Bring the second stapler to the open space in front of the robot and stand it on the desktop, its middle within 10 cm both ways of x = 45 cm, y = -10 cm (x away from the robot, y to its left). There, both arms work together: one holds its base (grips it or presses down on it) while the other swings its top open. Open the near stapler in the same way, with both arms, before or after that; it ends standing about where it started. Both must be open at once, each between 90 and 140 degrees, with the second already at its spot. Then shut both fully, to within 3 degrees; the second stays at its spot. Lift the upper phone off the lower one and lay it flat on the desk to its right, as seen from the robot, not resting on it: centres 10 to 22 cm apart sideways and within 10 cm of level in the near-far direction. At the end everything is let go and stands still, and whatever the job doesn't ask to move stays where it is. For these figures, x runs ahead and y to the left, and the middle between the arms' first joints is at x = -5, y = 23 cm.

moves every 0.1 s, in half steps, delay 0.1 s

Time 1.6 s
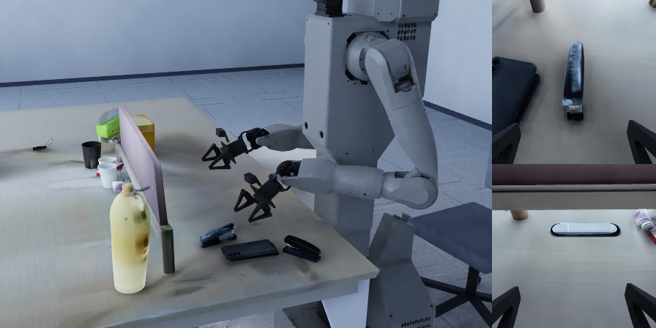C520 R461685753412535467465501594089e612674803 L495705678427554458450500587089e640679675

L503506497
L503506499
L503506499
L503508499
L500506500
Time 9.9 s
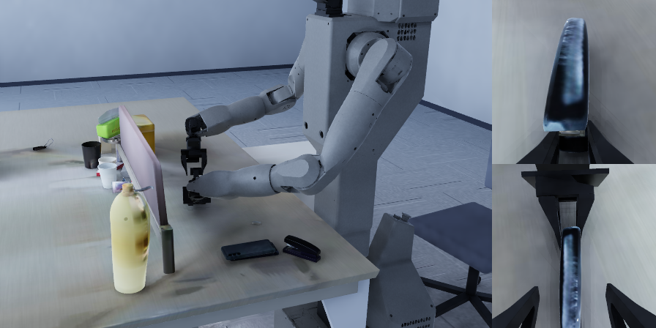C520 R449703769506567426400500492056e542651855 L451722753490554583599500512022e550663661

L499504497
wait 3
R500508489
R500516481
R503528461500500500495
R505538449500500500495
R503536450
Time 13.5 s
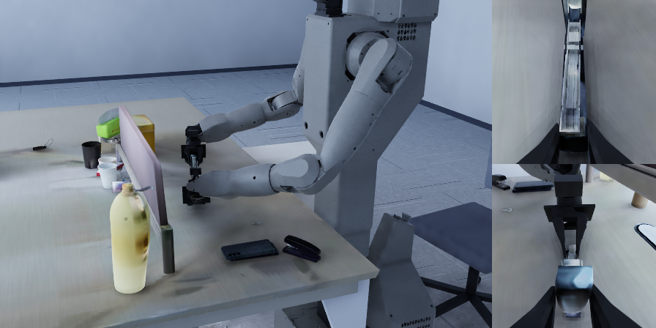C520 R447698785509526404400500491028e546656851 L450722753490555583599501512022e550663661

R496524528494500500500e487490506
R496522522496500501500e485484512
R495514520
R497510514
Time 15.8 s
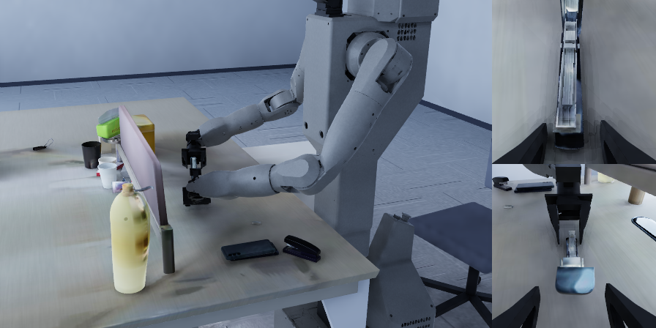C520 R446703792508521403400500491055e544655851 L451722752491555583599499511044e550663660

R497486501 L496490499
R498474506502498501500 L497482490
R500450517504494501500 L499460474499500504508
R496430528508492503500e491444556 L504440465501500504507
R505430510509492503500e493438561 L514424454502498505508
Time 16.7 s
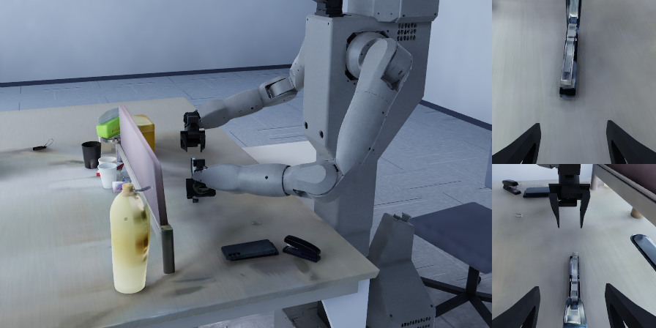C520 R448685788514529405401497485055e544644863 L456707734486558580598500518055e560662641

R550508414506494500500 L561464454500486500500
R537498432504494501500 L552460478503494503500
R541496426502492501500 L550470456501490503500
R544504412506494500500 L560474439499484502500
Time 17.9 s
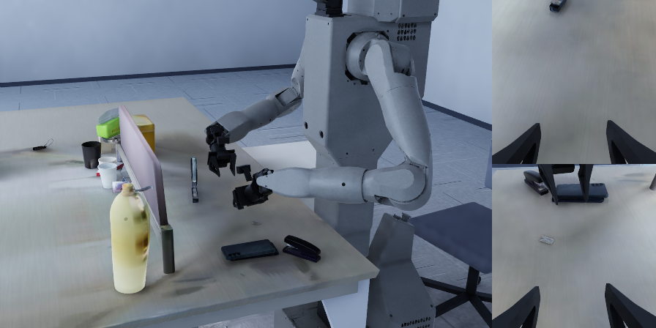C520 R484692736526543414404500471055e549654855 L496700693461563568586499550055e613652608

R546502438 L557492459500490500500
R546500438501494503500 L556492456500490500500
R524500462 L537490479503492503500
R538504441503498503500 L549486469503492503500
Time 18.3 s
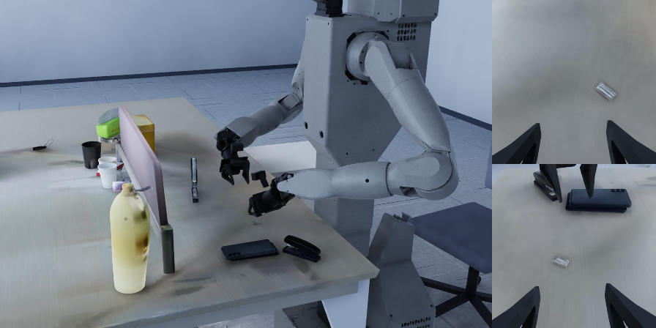C520 R495694723529546416406500467055e551659849 L508701680456565562581499558055e626641600

R533502455 L537490479501494503500
R555506435500494500500 L550496467500490500500
R534502457 L535490479501492503500
R540504440503496503500 L547488470504492501500
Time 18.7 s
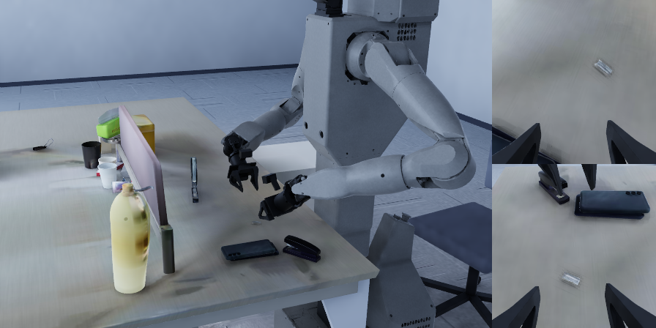C520 R504697713531548418406501465055e552663844 L516700672452565559577500564055e635631595

R531502456 L538492477504494501500
R544502435502496501500 L548494466502490501500
R533500455 L535492474501492503500
R543506439501496503500 L546490472502492501500
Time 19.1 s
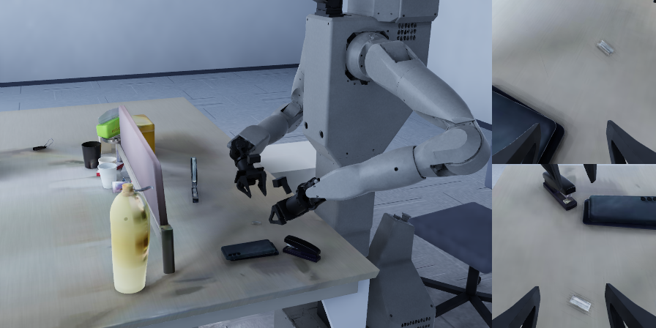C520 R511699704533551420407501463055e552667839 L524701664449566555573500568055e640619591

R533500456 L538492475502492501500
R541502438503496503500 L545492469501490503500
R533502456 L535490474501492503500
R542504436501496503500 L548494466500492500500
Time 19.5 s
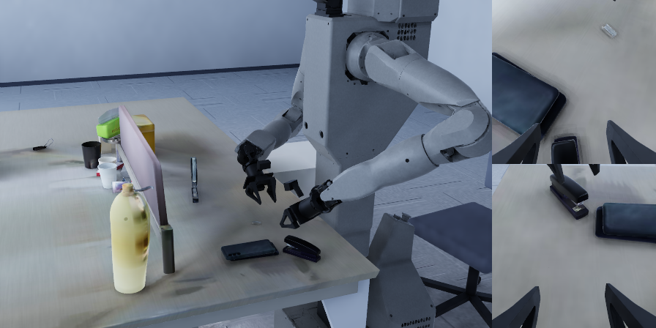C520 R520701695534553423408501460055e553671832 L532701656445566551568500573055e643606587

R529502455 L531494479502494501500
R541506438502498501500 L543496469502490501500
R556518420504496501500 L544502467501488503500
R560526404504496501500 L552512468502490501500
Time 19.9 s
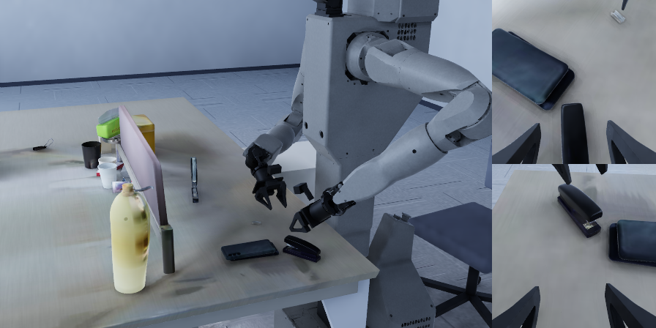C520 R528702684535555424409501458055e554674824 L539700648442567546563501578055e643593584

R556520409 L533510480
R534522427 L512506491503496503500
R519518452 L502500507
R504514472 L495492515
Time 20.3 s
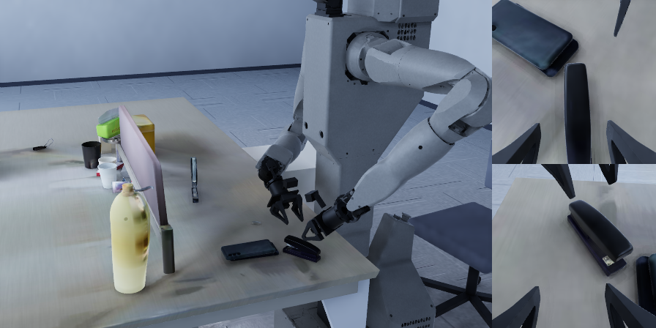C520 R540707669538555425410502456055e557679811 L546704641442569543561502579055e642586583

R501504485 L495492515
R498502493 L495492515
R498498495 L494492517
R498498495 L494492517
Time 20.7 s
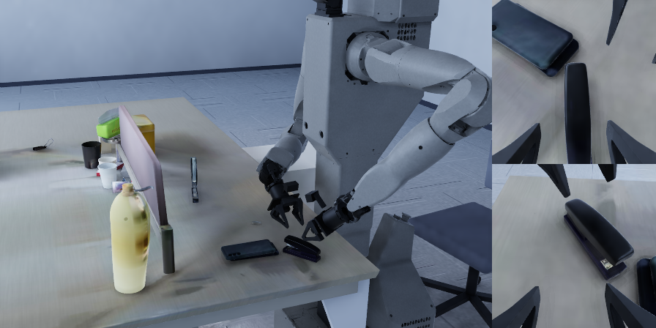C520 R540709667537555425410502456055e557680809 L546704641441568543561502579055e642586583

R499498497 L495494513
R497500497 L497496508
hold
hold
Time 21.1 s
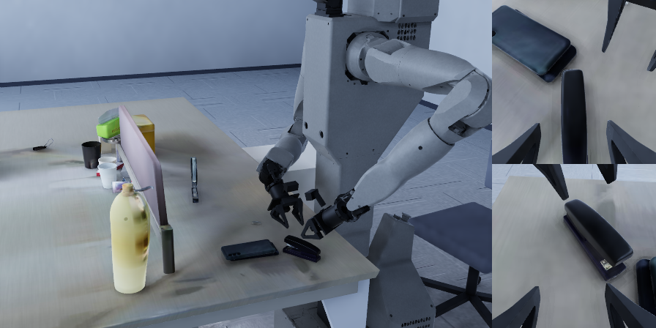C520 R540709667537555425410502456055e557680809 L545703643440567544561501580055e642586583

hold
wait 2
L494508506500498500500
L485518512
L471532522500496500495
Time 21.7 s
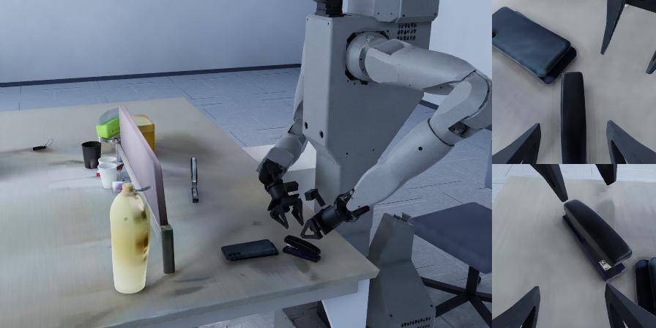C520 R540709667537555425410501456055e557680809 L545703644440566544560500580055e643589583

L461542526
L460538524
L464532519501498503500
L475526510
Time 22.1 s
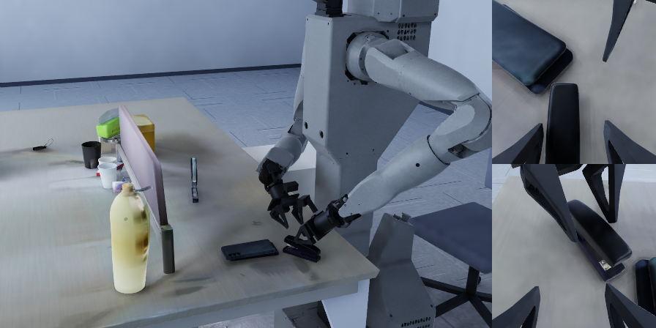C520 R540709666537555425410501456055e557680809 L539711649439566544558499582050e646603587

L483522505
L489512502
L492508499
L494504498498500499474
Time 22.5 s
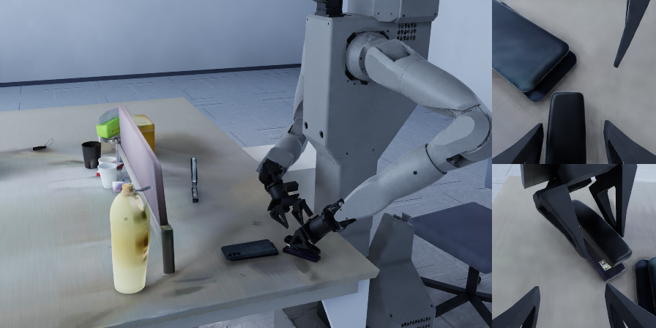C520 R540709666537555425410501456055e557680809 L537715650439566543557500582050e646610589

L497502497498500499474
L497500497498500499486
hold
hold
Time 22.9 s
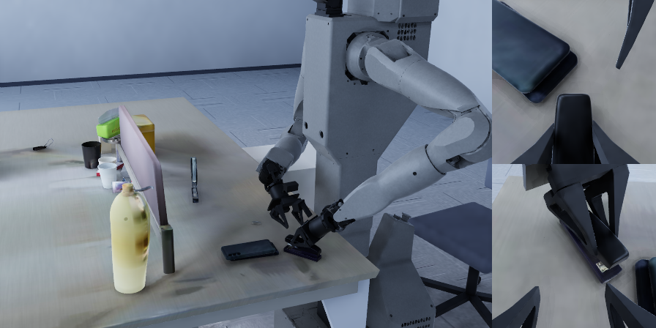C520 R540709666537555425410501456055e557680809 L536715650439566543557500582027e646611590

hold
L501500498500504500500
L502500501500508500500
L508500503500516500500
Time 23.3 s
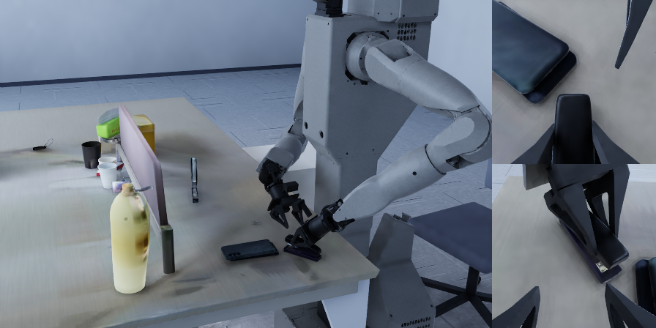C520 R540709666537555425410501456055e557680809 L536715650439567544558500581027e646611589

L511500506499524502500
L515500505499530502500
L519502507500532500500
L520502505498532499500
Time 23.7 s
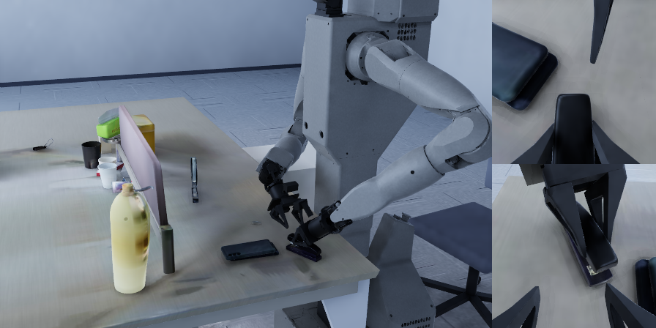C520 R540709667537555425410501456055e557680809 L539715653448566554572500570027e645611589

L518502504498534499500
L516500503500530500500
L512500502500526500500
L510500501500518500500
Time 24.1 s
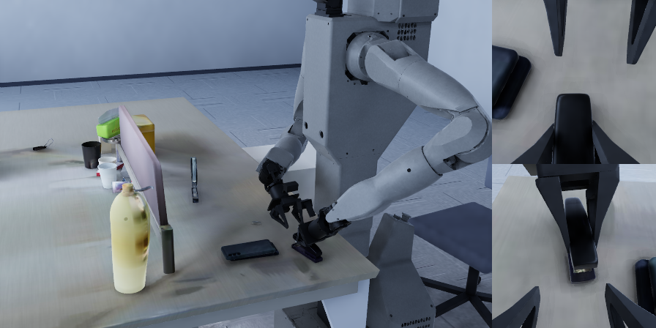C520 R540709667537555425410501456055e557680809 L542715653461567563585500552027e644611589

L506502502500512500500
L505502504
L504502501
L504502501
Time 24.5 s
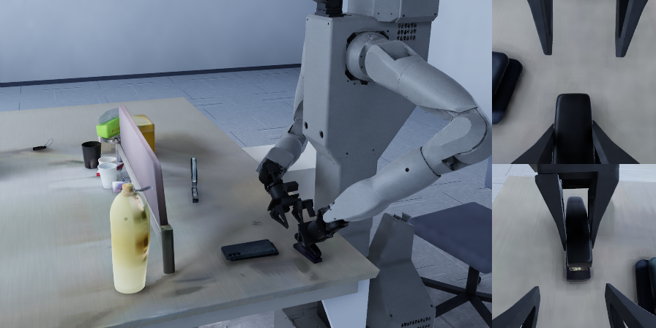C520 R540709667537555425410501456055e557680809 L543715654466567566589500546027e643612589

L504502501
L504502501
L504502501
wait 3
R503508491
R506518479502498501500
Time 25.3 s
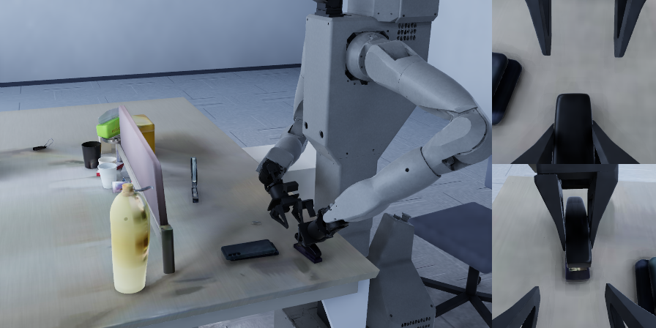C520 R539709666537555425410501456055e557680808 L543715654466567566589500546027e643612589

R507534462
R512542449500496500500
R511540457
R508532471
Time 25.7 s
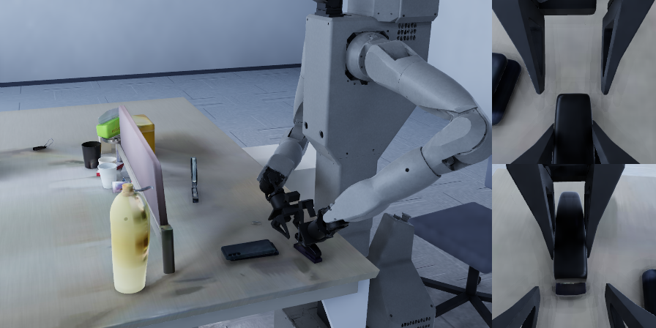C520 R541716659538556426411501455055e557681802 L543715654466567566589500545027e643612589

R506524483
R504520489
R501516496
R501508496
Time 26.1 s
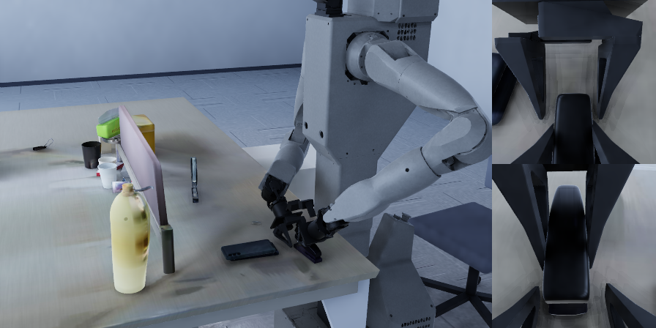C520 R542721656538556426411501455055e558682798 L543715654466567566589500545027e643612589

R501502496498498499460
R501502498500500500460
R500500500500500500460
R496500499499502502470
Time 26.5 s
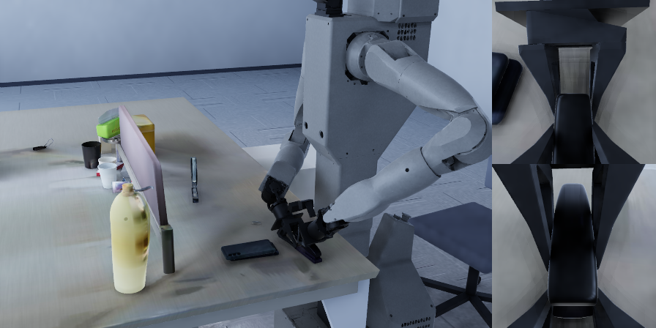C520 R543722656539555427411502454031e558682798 L543715653466567566589501545027e643612589

R496500499499502502470
R496500499499502502470
L501494498502500501500
L501486498504500501500
L503472491509500505500
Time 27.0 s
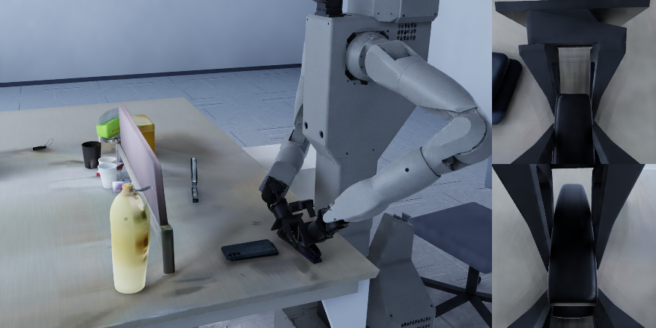C520 R543722656539555426411501454031e558682798 L543715653466567566589501545027e643611588

L504458489514500507500
L512448479516500508500
R497504501 L514444473518500509500
R497502501 L520444461519500511500
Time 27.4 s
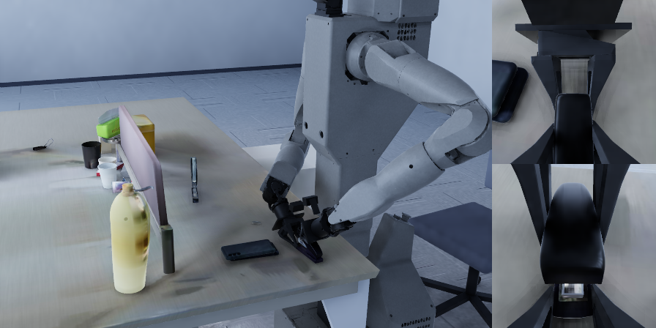C520 R544721655539555426411501454031e558682798 L545708651463559572589500546027e643605587

R497502503 L524450451519500511507
L530464441518500509500
L532474435518500509500
L534488436517500510500
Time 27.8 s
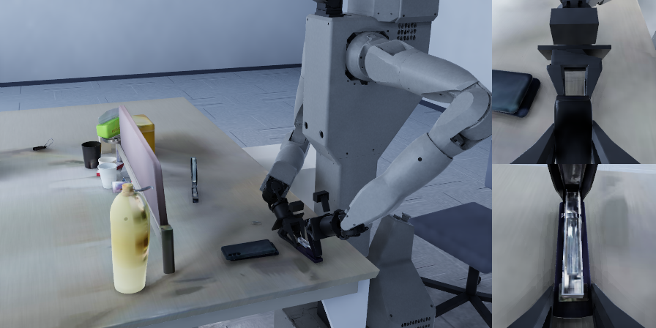C520 R543721655539555426411500454031e558682798 L549698643459543580589500546027e643595584

L536502434517500510500
L533514437516500508500
L529522442514502507500
L522524457511500506500
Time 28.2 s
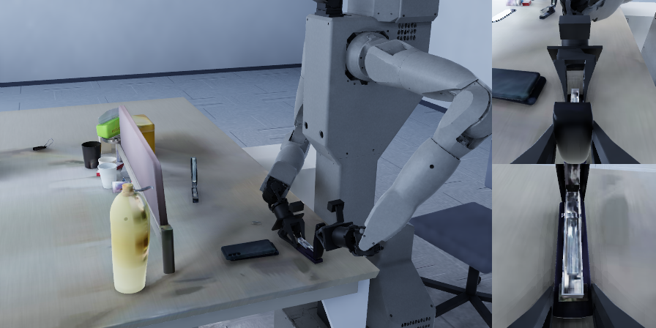C520 R543721655538556426411501454031e558682797 L555697630456529585589500545027e643594584

L516526467509498505500
L512522477505500504500
L512522479504500501500
L507514487
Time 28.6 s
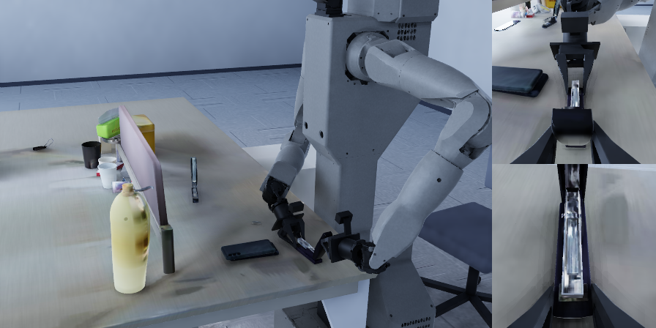C520 R543722655538556426411501454031e558682797 L558701625455521587589501546027e644600586

L504508495
L503504499
hold
hold
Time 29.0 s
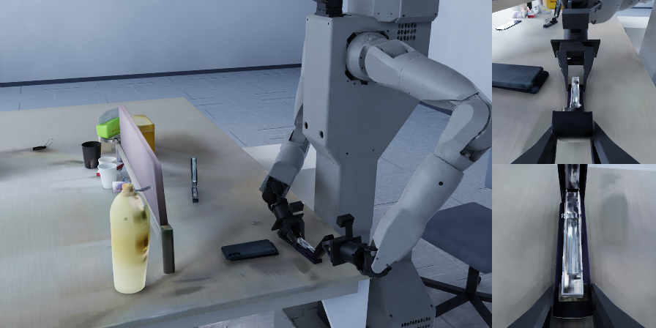C520 R543722655538556426411501454031e558682798 L558702624455520587589500546027e645602586

hold
L498498506496502499500
L496492511494502498500
L490482522491500495500
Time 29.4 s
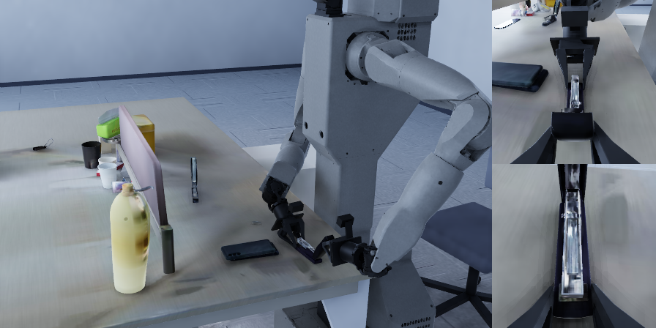C520 R543722655538556426411501454031e558682798 L558702624455522587589501546027e644601586

R503500497 L482474534489500494500
L476470551486500493500
L469470563486500493500
L467482573484502492500
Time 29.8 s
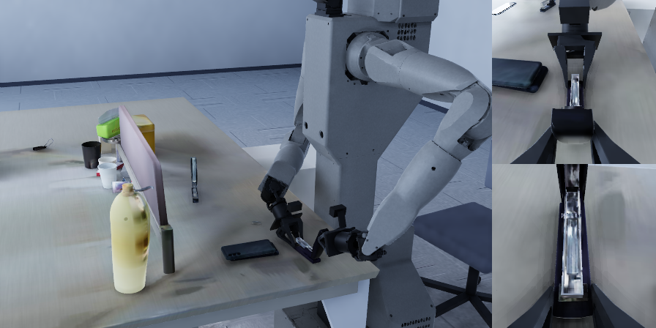C520 R542722656538556426411501454031e558682798 L555699629457534583589501546027e643594584

L465494575482500491500
L466510571481500489500
L467522569483500490500
L471534564484500492500
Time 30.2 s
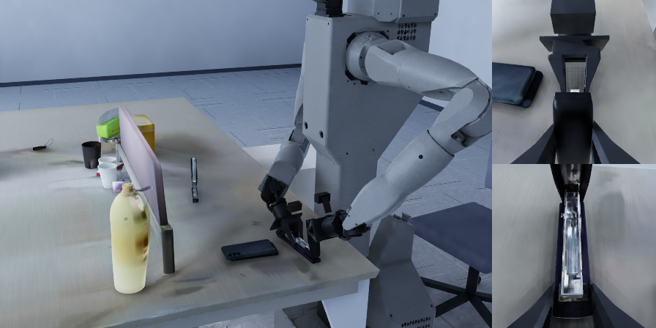C520 R542722656538556426411501455031e558682798 L548700642460550577589501546027e643594584

L475542559484500490500
L481546546484500490500
L485548537486500491500
L490542528492500493500
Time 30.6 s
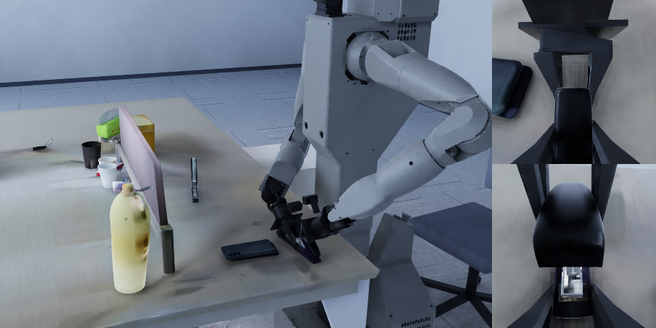C520 R542722656538556426411501455031e558682798 L544710651464563569589502545027e643605586

L493536521496498494500
L495524513
L500500500500500500500
L500500500
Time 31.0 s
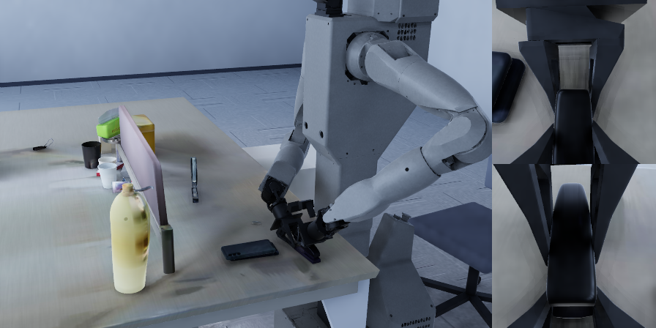C520 R542722656538556426411501455031e558682798 L543715652466567566590502544027e643611588

L504500501
hold
R502500501500500500526
R502500501500500500526
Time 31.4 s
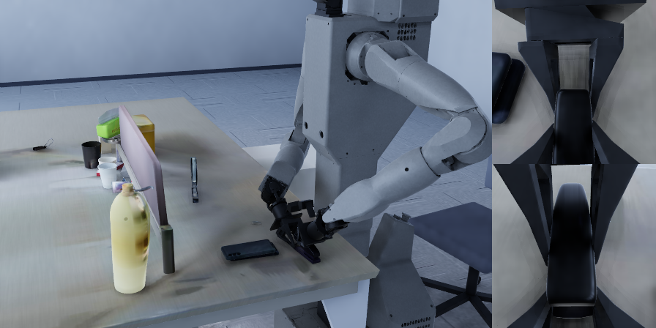C520 R542722656538556426411501455031e558682798 L543715652466567566590503544027e643612588

R502500501500500500524
R501500503501498498506
hold
hold
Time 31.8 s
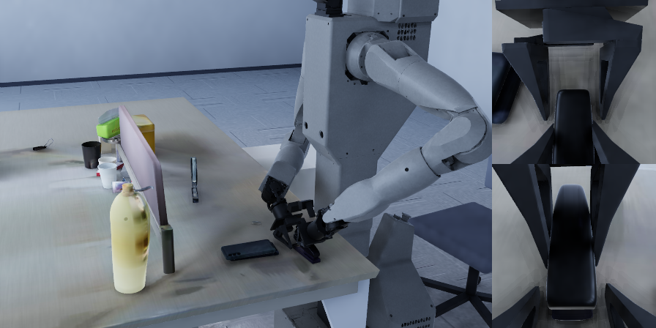C520 R542722655538556426411500455055e558682798 L543715653465567566590503545027e643612589

hold
R494492511 L500498500
R491482518 L500498500501498498500
R482464538
R471446558 L500498500503498497500
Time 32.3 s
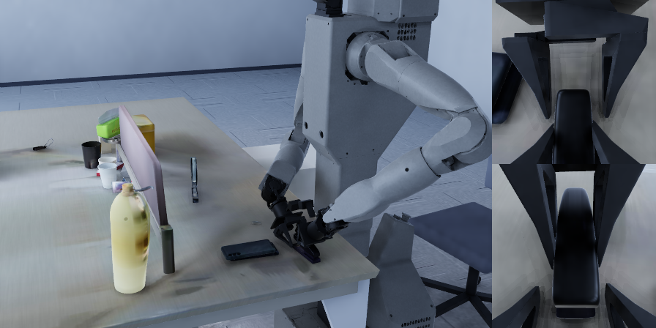C520 R542719657539555426411501454055e557681800 L543715653465567566589502545027e643612589

R451446578502504501500 L498498499503494499500
R446456587502506501500 L494498498500492500500
R435468598502508501500 L489498494500484500500
R433478606504508499500 L484498490500476500500
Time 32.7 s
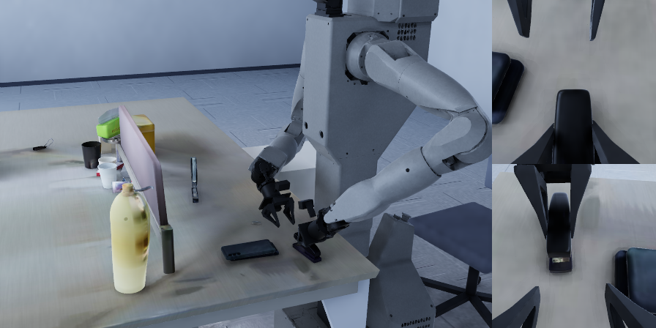C520 R531707670536555425410500457055e554678811 L543715653463566566588500548027e643611589

R427484610504508501500 L483498490498470499500
R424482611502508501500 L481498487498468499500
R427482610502508501500 L481498487498466499500
R428484608503510499500 L481500487498466499500
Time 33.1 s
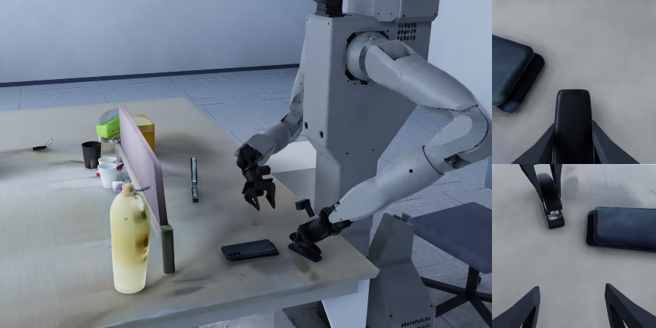C520 R515702690531555423407500463055e551673827 L540715652451566557576500566027e644610589

R428482606503510499500 L483500488498470499500
R428482606502508501500 L485500488500472500500
R430482607502508501500 L487500489499480502500
R428482608503508499500 L490498492497486501500
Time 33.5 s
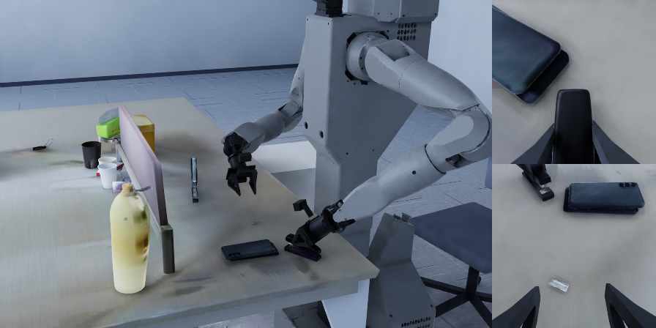C520 R499697710525555420405500470055e549665841 L537715651441566546561500579027e646610589

R428482608503508499500 L492502493498494499500
R426482605503508499500 L494506494
R424486607504510499500 L492508493
R424486607504510499500 L493508491
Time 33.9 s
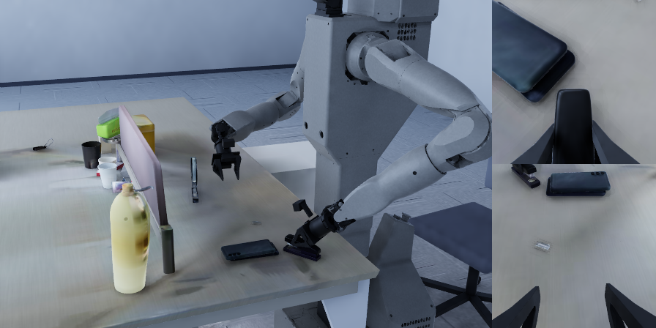C520 R483691730520555419403500475055e548656852 L537715650439566544558500581027e646610589

R428486608502510501500 L494508492498496499523
R429488609500510500500 L497508490498498499523
R438496616499508497500e507466534 L497490490499498502517
R444500620495506496500 L498472489
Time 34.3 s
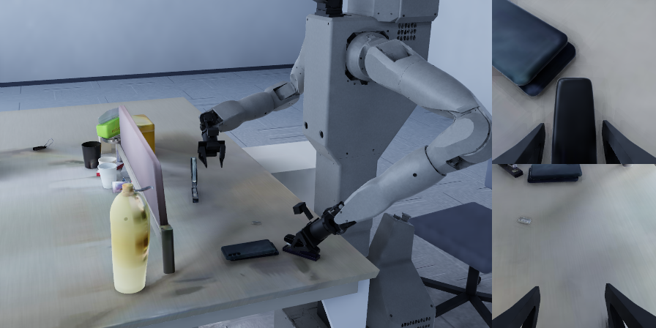C520 R468686751514554417402499482055e547648861 L538717650440567543558499582048e646610589

R450504622493506495500 L513450481499500502511
R454508624492506497500 L521434471499500502510
R472508577496504499500 L514448473497500501506
R473510575495504496500 L514454473497500503517
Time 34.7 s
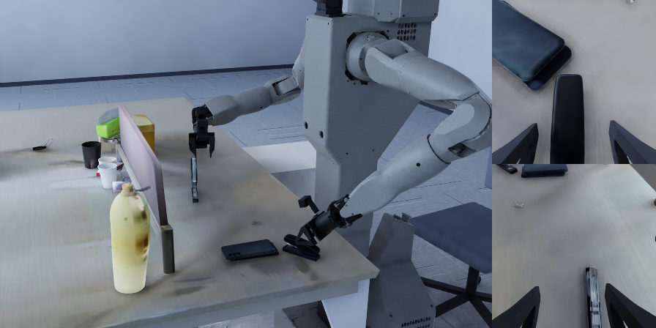C520 R457685774511549414401499487055e548643865 L542710648440567543558499582059e645600586

R486504546 L510464484499498502517
R470504572494506498500 L519456481499500502510
R477502551 L513464481
R473516563492504499500 L516462478497500501511
